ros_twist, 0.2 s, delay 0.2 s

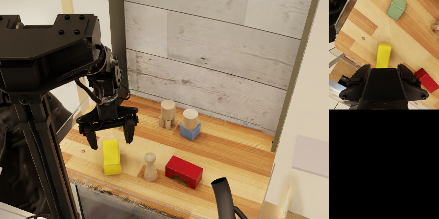R 239 78 74, -2 0 -100, 59 -81 -1, 49. Camera -179 -181 599, 68 26 -69, 35 -94 0

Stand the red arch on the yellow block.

twist: {linear: {x: 0.024, y: -0.230, z: 0.002}, angular: {x: 0.04, y: 0.00, z: 1.09}}
gripper: {position: 0.050}
